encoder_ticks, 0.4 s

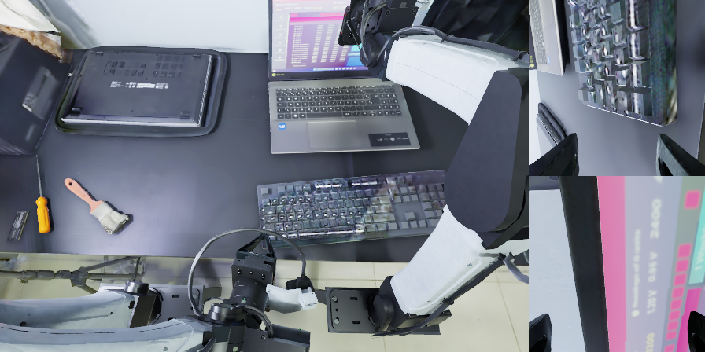R joints 6 113 82 15 4 91, 596 -181 230, 96 3 -27, -27 -1 -96, 85. L joints -97 80 31 -31 -53 5, 105 2 71, 78 -22 -59, -60 2 -80, 51. Camera 49 -1 571, 39 1 -92, 1 -100 0
2114,3335,2983,2220,2092,3080,85,940,2954,2400,1696,1443,2101,51

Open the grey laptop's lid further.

2105,3390,3084,2194,2079,3075,85,939,3033,2405,1761,1416,2083,50
